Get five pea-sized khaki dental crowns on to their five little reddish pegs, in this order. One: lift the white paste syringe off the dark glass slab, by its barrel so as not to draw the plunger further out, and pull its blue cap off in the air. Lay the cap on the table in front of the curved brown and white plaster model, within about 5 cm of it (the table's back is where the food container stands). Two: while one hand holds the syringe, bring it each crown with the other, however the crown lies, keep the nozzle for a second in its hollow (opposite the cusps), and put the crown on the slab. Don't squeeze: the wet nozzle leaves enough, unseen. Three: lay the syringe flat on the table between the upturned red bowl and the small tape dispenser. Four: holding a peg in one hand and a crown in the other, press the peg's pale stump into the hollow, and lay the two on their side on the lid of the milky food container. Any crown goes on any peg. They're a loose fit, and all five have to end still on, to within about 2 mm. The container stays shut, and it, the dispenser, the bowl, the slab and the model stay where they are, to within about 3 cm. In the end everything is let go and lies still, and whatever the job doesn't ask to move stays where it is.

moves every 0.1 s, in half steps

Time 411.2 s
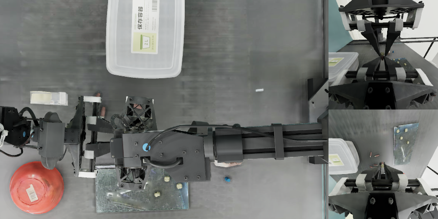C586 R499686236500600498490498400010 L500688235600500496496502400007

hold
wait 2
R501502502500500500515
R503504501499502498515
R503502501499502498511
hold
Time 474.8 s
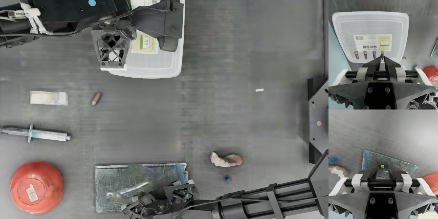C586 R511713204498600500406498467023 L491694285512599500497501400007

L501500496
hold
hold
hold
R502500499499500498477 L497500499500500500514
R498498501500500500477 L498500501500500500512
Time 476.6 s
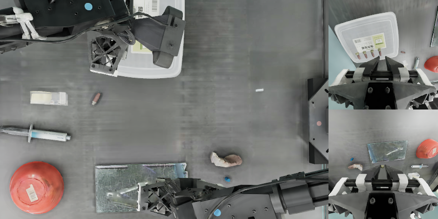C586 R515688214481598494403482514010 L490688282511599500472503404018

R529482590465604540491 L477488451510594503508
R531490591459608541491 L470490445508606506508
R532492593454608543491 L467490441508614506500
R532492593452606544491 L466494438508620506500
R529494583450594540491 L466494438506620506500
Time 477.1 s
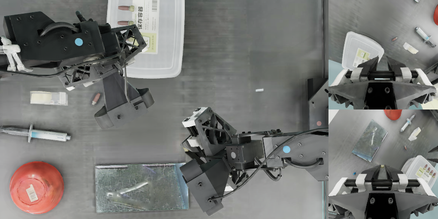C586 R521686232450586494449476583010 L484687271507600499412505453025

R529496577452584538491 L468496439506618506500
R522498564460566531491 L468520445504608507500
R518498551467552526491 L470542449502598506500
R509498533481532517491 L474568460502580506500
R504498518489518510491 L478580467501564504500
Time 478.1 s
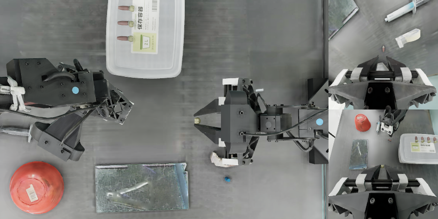C586 R527685247429571501500499600010 L477702259502600499413502550025

L489514499
L489514499
L489512499
L489510499
L494506500
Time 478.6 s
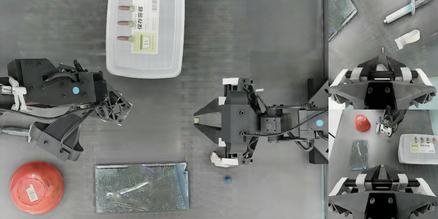C586 R527685247429570501501499600010 L476703258500600498414501550025

L496504501
hold
hold
hold
hold
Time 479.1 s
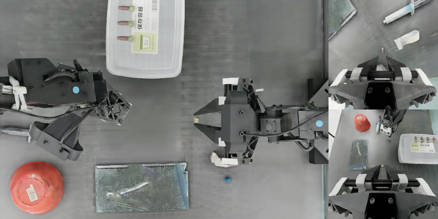C586 R527685247429570501501499600010 L476704258500600498414501550025

hold
hold
L501512502
L500524500
L501542497
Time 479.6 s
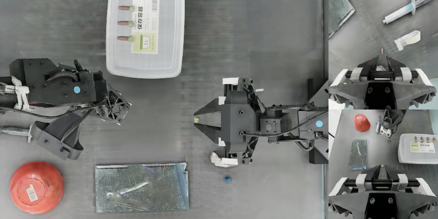C586 R527685247429570501501499600010 L476706258500600498414501550025

L501552497
L499550498
L500540500
L502522499
L499510498
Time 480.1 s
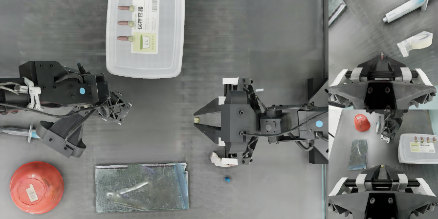C586 R527685247429570501501499600010 L476715258500600498413501550025

hold
hold
hold
hold
L502500499502500499474
L502500499502500499474
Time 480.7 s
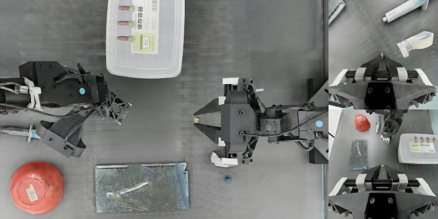C586 R527685247429570501501499600010 L476715258500600498414501550010

L500500500500500500487
L499500498501500502493
L500500500500500500493
L499500498500500500493
L500478500
L500454500
L505412496502492493493
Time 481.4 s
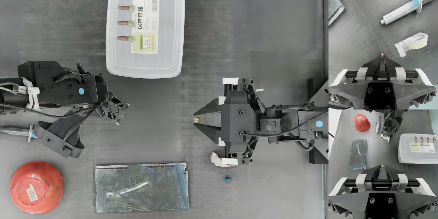C586 R527685247429570501501499600010 L474712258497600498413499549007

L517376494502482482493
L532366487502464463493
L538374481500452451493
L541412473492438439493
L541448467485430431493
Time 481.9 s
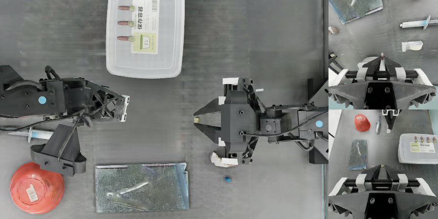C586 R527685247429570501501499600010 L479692255522598501404521520007

L543474464467422423493
L546480461456420416493
L548480462438422413493
L551476459428428408493
L549476464415436413493
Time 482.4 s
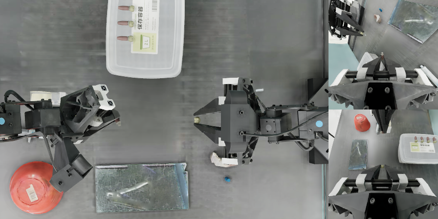C586 R527685247429570501501499600010 L491690246577563502450563441007

L547480458407450414493
L539486459409470421493
L535488460410478427493
L524492471422488440493
L519494475432494449493
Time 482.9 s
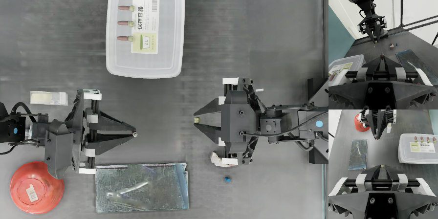C586 R527685247429570501501499600010 L499687238599514497495519402007

L506504481452500464493
L502502487469502472493
L501498491486502484493
L504492494494502489493
L505492496498502494493
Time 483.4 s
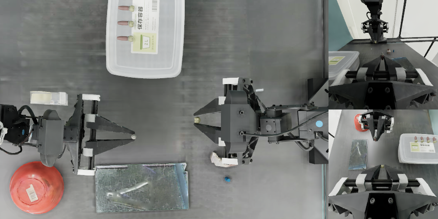C586 R527685247429570501501499600010 L499689236600501496496502400007

L505488496
L505490496
L506490498
L503492497
L501494497
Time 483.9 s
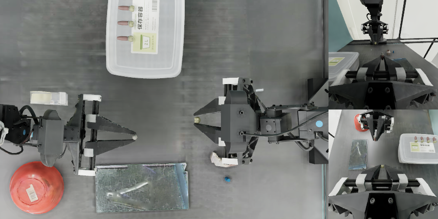C586 R527685247429570501501499600010 L500688236600499496496501400007

L501496497
hold
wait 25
R484484495499498511491
R467468490500496523491
R434456480497494546491
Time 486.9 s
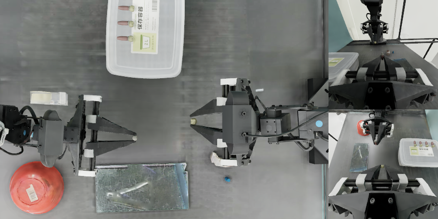C586 R523682246423564500499499600010 L500688236600499496496501400007

R409452474496494563491
R392464468494494576491
R384478464494494582491
R395482466496494575491
R409482470498496568491
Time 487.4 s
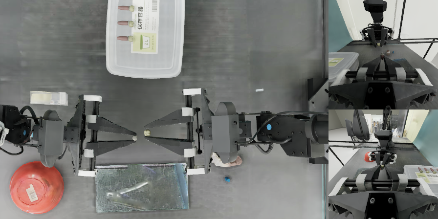C586 R501677240401516495495500600010 L500688236600499496496501400007

R446490478499498545491
R476498485498498526491
R495502491500498513491
R502504495500498506491
R503500497
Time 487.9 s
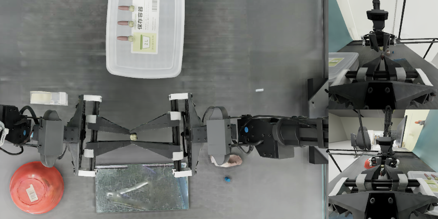C586 R497679239400500495495499600010 L500688236600499496496501400007

R503498497
R503498497
R502496495
R501496497
R502496495
R502496495
R502498495
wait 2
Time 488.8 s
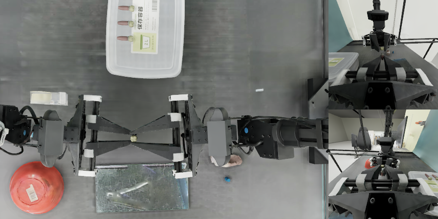C586 R497679238400500494494499600010 L500688236600499496496501400007

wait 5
R502502499
R502504499
R502510499
R501516502
R500524500
R501532502
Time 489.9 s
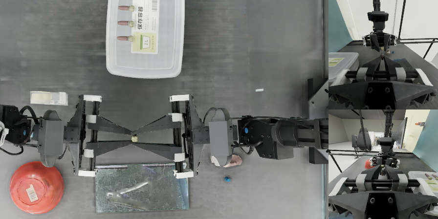C586 R498679238400498494494499600010 L500688236600499496496501400007

R501530502
R499524498
R498520501
R498516501
R498514501
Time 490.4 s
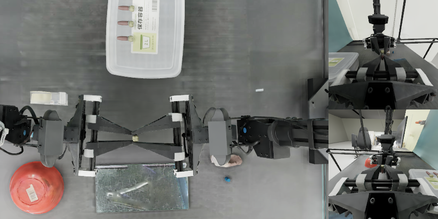C586 R498682238400499494494499600010 L500688236600499496496501400007

R496512501
R497510499
R498512501
R496510501
R496506501
R496502501
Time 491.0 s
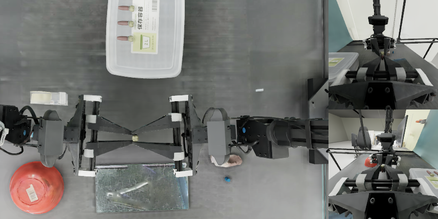C586 R498683238400500494494499600010 L500688236600499496496501400007

hold
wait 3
R501502502500500500515
R499500498500500500515
R500502500500500500512
hold
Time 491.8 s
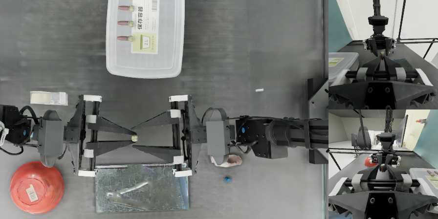C586 R498683238400500494494499600023 L500688236600499496496501400007

hold
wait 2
R513492502 L499490509503496508493
R528490503 L498478518508494516493
R548484505 L493474541512490536493
R558476503 L489476559515486550493
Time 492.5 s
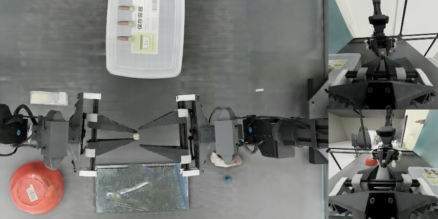C586 R502682238400500494494499600023 L500684238599512498498505400007

R583454507 L484490584515482567493
R605436510 L481502593515482580493
R624442510 L486504594511486581493
R585472507 L490498569505490558493
R589486507 L488496576502490563493
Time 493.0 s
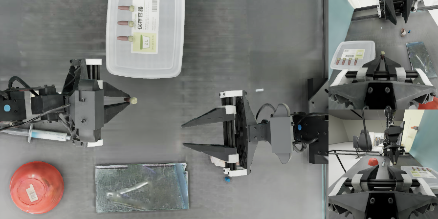C586 R522672240400498494494499600023 L496686255578561510502514401007

R580496506 L492494581498494573493
R572500507 L488492593490494582493
R543506502 L488496593484496575493
R523506500 L486502581482498570493
R513506500 L491506560484500552493
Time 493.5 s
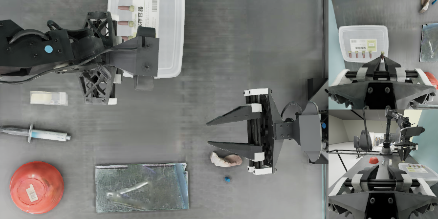C586 R531670241400498494494499600023 L492686273534594505497506400007

R509506501 L492510543487500536493
R508508499 L495514523492500520493
R508508499 L500512513494500508493
R506506500 L503506508
R504506499 L504500507
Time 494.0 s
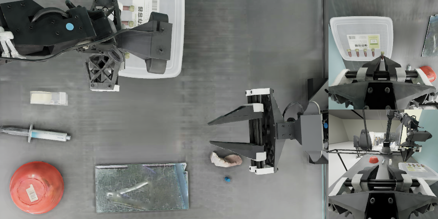C586 R532671241400499494494499600023 L491689276522598500496501400007

L504498507
L504498507
L504496505
L503498503
hold
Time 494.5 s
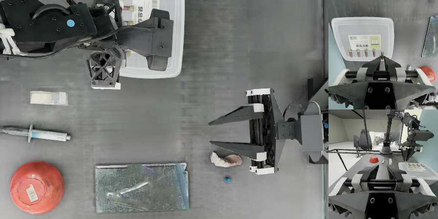C586 R532671241400499494494499600023 L491689277522597500496501400007

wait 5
L500504500501500502493
L499506498
L501512497500500506493
L502516499501500510493
L501522497500500513493
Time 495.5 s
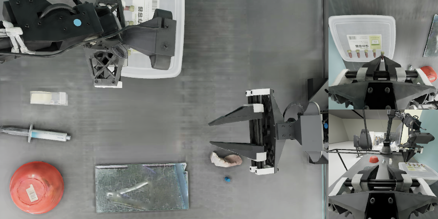C586 R532671241400499494494499600023 L491691278518598500496501400007

L504520494502500512493
L503516490501500510493
L503512490501500508493
L502506493
L502502495
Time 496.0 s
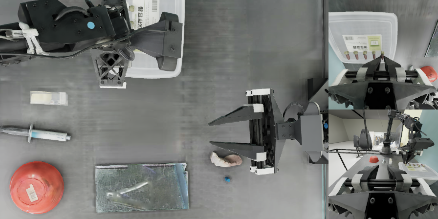C586 R532671241400499494494499600023 L491694278512599500497501400007

L502500493
L500500494
L499500492
L500500494
L500500494
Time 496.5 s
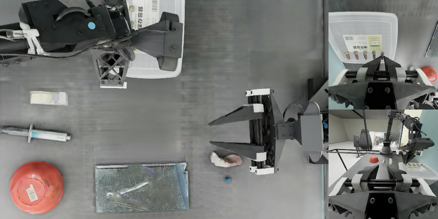C586 R532671241400499494494499600023 L491694278512599501497501400007

L502500493
L499500496
hold
hold
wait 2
L498500501500500500514
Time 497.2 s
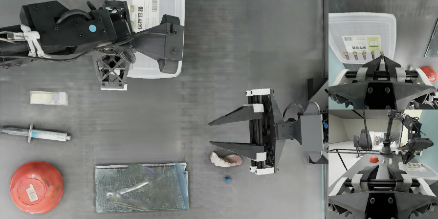C586 R532671241400499494494499600023 L492694277512599501496501400008

L500500500500500500511
L499500503500500500508
hold
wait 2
L501484502
L502468499501500496500
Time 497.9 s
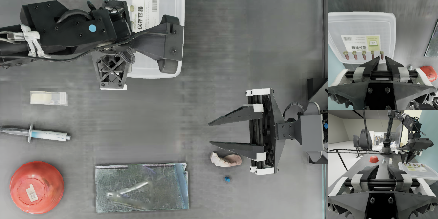C586 R532671241400499494494499600023 L491694277511599500496501400017

L503454501
L505444502502500495500
L490436497
L474430492
L472436493
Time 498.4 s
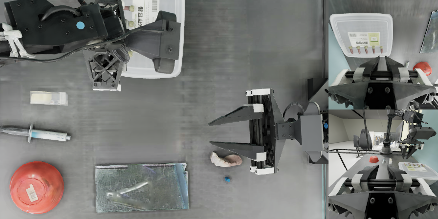C586 R532671241400499494494499600023 L489684276512599501496501400017

L474454492
L484474495
L490484497
L496492499
L497492499
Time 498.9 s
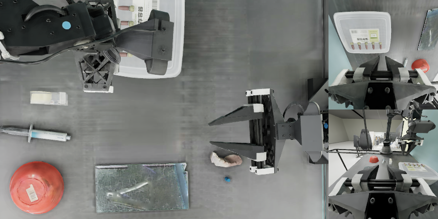C586 R532671241400499494494499600023 L486680275513599501496501400017

L496494499
L497494499
L497494499
hold
hold
hold
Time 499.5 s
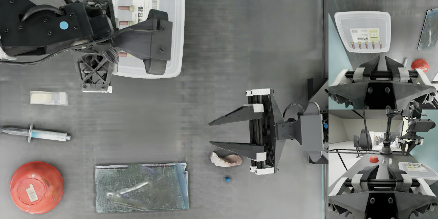C586 R532671241400499494494499600023 L486679275513599501496502400017

hold
hold
hold
hold
hold
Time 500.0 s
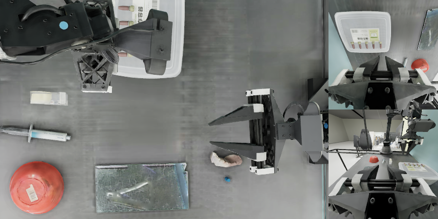C586 R532671241400499494494499600023 L486679275513599501496502400017

hold
hold
hold
hold
hold
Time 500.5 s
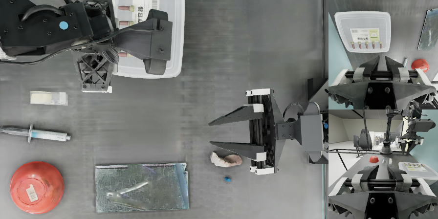C586 R532671241400499494494499600023 L486679275513599501496502400017

done
